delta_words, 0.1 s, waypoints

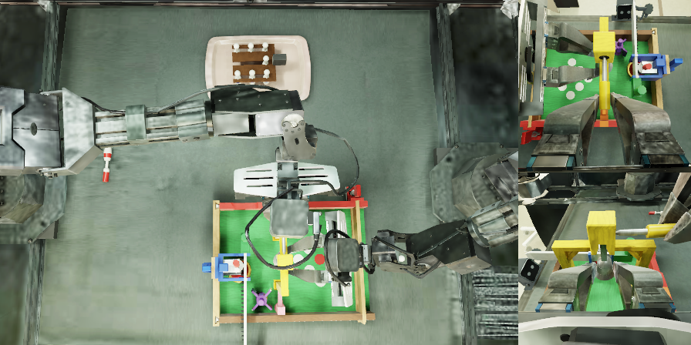R 59 734 -17, -91 41 -6, -5 3 100, 21. L 51 679 47, 1 81 -58, -100 0 -2, 11. Camera 858, 2 98 18, 100 -2 0

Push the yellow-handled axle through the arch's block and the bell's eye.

R down 1 tipaway 0 close 21 L left 1 near 5 tipaway 0 close 11
